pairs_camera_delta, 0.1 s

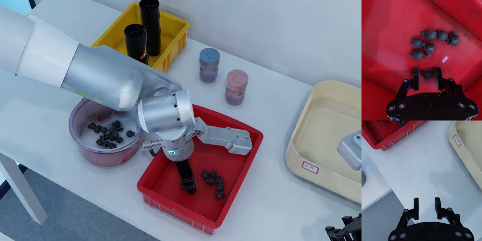R 254 168 692, -23 19 96, 87 -39 29, 27. L 21 126 934, 18 56 81, 12 81 -58, 26. Camera 853, 0 -59 -81

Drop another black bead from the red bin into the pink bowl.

R: position x=+0 y=+0 z=+0 rotation rx=+0.0 ry=+0.1 rz=+0.1 | L: position x=+0 y=+2 z=+1 rotation rx=-0.4 ry=+0.2 rz=+0.5 grip=-26
